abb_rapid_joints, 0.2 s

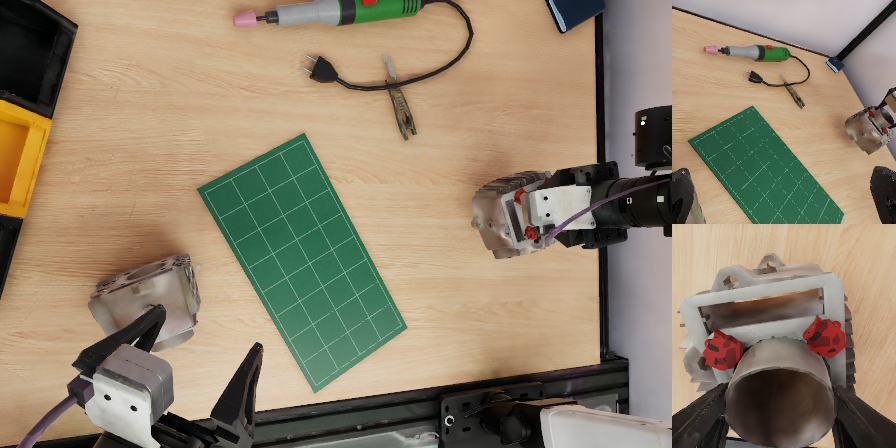R joints -1 103 89 -78 -1 -100, 325 -308 150, -1 1 -100, 99 16 -1, 54. L joints -23 30 37 -29 12 -31, 212 171 266, 75 -55 -37, -32 -78 54, 93. Camera 306 207 714, 0 -33 -94, -2 -94 33
T_ROB_R: MoveAbsJ [-1.0,102.7,89.4,-77.8,-0.8,-100.2], vmax, fine, tool0;
T_ROB_R: g_MoveTo 54.5;
T_ROB_L: MoveAbsJ [-23.2,30.0,37.4,-29.3,12.0,-31.3], vmax, fine, tool0;
T_ROB_L: g_MoveTo 93.2;

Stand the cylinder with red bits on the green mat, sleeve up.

T_ROB_R: MoveAbsJ [0.9,101.2,87.6,-78.0,-1.1,-95.5], vmax, fine, tool0;
T_ROB_R: g_MoveTo 44.2;
